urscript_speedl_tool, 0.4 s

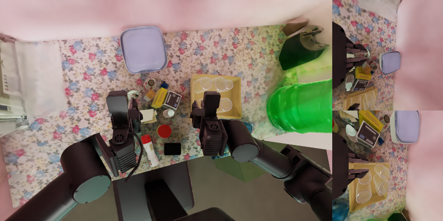R 299 661 62, 18 80 58, 98 -22 -1, 20. L 20 606 58, 9 76 65, 98 -17 7, 15. Camera 782, 24 97 5, 97 -24 0

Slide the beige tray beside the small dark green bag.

speedl(in_tool([-0.069, -0.015, 0.108, -0.01, 0.02, -0.03]), a=5) # right
rq_move(206) # right
speedl(in_tool([0.000, 0.000, 0.000, 0.00, 0.00, 0.00]), a=5) # left
rq_move(218) # left
